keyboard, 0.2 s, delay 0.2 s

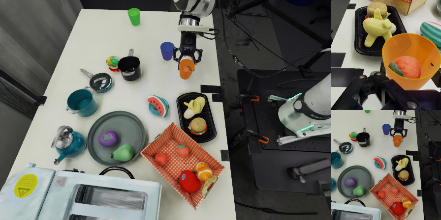R 100 646 550, -7 52 -85, -100 -3 6, 66. Camera 746, 0 89 45, 100 0 0

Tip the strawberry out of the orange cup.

> f1 x39
